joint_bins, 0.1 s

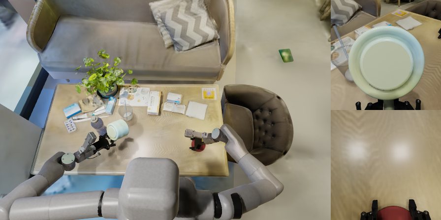R joints 25 54 -52 -94 10 22 52, 357 -180 16, 8 51 -86, 99 -14 0, 52. L joints -45 99 93 -111 -64 -24 -23, 343 287 162, 62 -67 -41, -74 -67 0, 16. Camera -7 -39 1275, 43 2 -90, 1 -100 -2

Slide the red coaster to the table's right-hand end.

126 134 130 133 129 116 133 184 128 128 128 128 128 128 128 0
